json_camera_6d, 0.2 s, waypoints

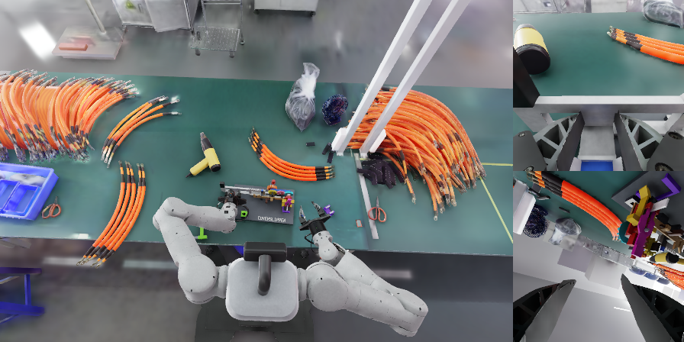R 240 163 1278, -24 -72 66, -89 43 15, 59. L -120 102 1489, 8 -51 86, 100 9 -4, 33. Camera 1395, 1 -48 -88
{"right": {"position": [0.240, 0.163, 1.278], "rotation": [0.390, 0.549, 0.740, -0.889, 0.433, 0.147], "gripper": 0.059}, "left": {"position": [-0.120, 0.102, 1.489], "rotation": [0.059, -0.854, -0.517, 0.995, 0.091, -0.036], "gripper": 0.033}}

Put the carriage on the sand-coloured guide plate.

{"right": {"position": [0.229, 0.170, 1.304], "rotation": [0.401, 0.587, 0.703, -0.871, 0.481, 0.096], "gripper": 0.058}, "left": {"position": [-0.120, 0.102, 1.489], "rotation": [0.059, -0.855, -0.516, 0.995, 0.091, -0.036], "gripper": 0.000}}
